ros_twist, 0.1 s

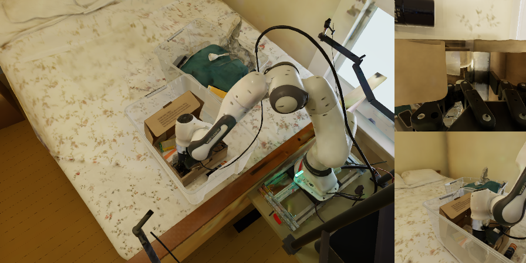R 344 498 -39, -23 18 -96, -7 98 20, 36. Camera -135 754 1262, 42 -29 -86, -56 -83 0

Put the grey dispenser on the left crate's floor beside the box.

twist: {linear: {x: 0.000, y: 0.000, z: 0.000}, angular: {x: 0.01, y: -0.01, z: 0.02}}
gripper: {position: 0.000}
